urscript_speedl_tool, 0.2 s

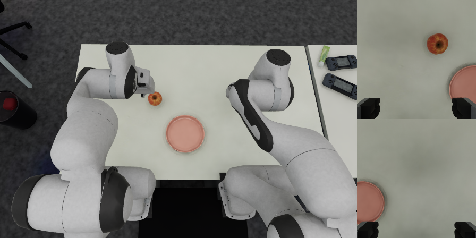R 292 825 368, 0 100 -2, 100 0 2, 78. L -188 864 401, -1 99 -11, 100 1 -1, 78. Camera 1126, 1 95 32, 100 -1 0

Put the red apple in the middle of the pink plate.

speedl(in_tool([0.000, 0.000, 0.000, 0.00, 0.00, 0.00]), a=5) # right
rq_move(0) # right
speedl(in_tool([0.112, 0.054, 0.073, -0.03, -0.22, -0.01]), a=5) # left
rq_move(0) # left
